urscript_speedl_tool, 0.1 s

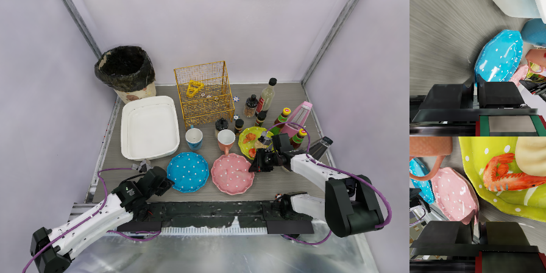R 200 827 307, -54 80 28, 84 52 14, 5. L -178 826 243, 17 81 56, 70 -51 51, 5. Camera 849, -2 86 51, 100 3 0

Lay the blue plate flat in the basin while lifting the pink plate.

speedl(in_tool([-0.074, 0.016, -0.050, 0.00, 0.00, 0.00]), a=5) # right
rq_move(255) # right
speedl(in_tool([-0.032, 0.004, -0.032, -0.01, 0.02, -0.03]), a=5) # left
rq_move(255) # left
